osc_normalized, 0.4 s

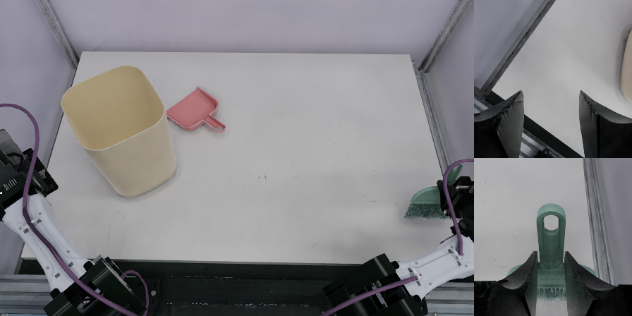R 219 -443 181, 97 1 -25, 1 -100 -2, 24. L 191 482 176, 55 42 -72, 61 -79 1, 55. Camera -173 12 956, 50 2 -87, 2 -100 -1

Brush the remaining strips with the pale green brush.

[0.046, 0.001, -0.092, 0.150, 0.206, -0.055, 1.00, 0.000, 0.000, 0.000, 0.000, 0.000, 0.000, -0.14]
